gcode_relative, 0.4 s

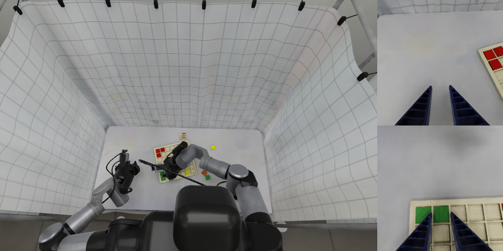R 322 170 19, -15 57 -81, 97 26 0, 31. L 369 340 72, 70 0 -71, 0 -100 -1, 30. Camera 58 14 1244, 42 1 -91, 2 -100 0

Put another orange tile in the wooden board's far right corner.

T1 G91 G1 X-0.9 Y0.3 Z9.6 A0.0 B0.0 C0.0 S28.6
T2 G91 G1 X0.0 Y0.0 Z0.0 A0.0 B0.0 C0.0 S29.4
